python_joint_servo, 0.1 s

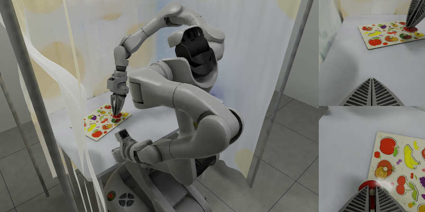R joints 41 -22 -127 -103 61 -25 39, 271 62 77, -12 32 -94, 93 38 1, 10. L joints 172 -4 -9 -155 -3 0 -13, 44 238 61, 79 -8 -60, -10 -99 0, 0. Base. Camera -710 673 895, 59 -57 -56, -69 -72 0
right.servo_j([0.716, -0.381, -2.216, -1.793, 1.069, -0.431, 0.676])
right.gripper.move(0.010)
left.servo_j([2.995, -0.077, -0.154, -2.705, -0.046, -0.004, -0.220])
left.gripper.move(0.000)
base.move(0.000, 0.000, 0.000)

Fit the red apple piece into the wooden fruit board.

right.servo_j([0.659, -0.337, -2.132, -1.761, 1.105, -0.528, 0.637])
right.gripper.move(0.004)
